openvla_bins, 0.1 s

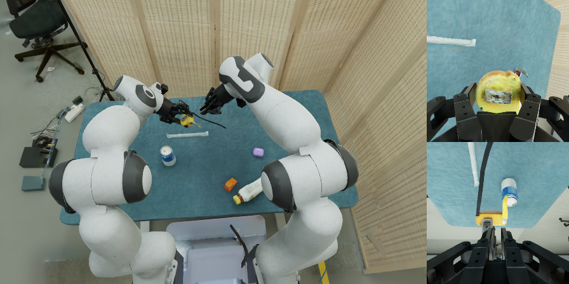R -38 -135 1089, -68 45 58, 14 86 -50, 13. L -125 -105 1157, 65 32 69, 74 -44 -51, 57. Camera 1204, -1 -50 -87

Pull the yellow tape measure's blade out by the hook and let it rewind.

126 129 128 128 128 128 38 129 126 129 128 129 128 51
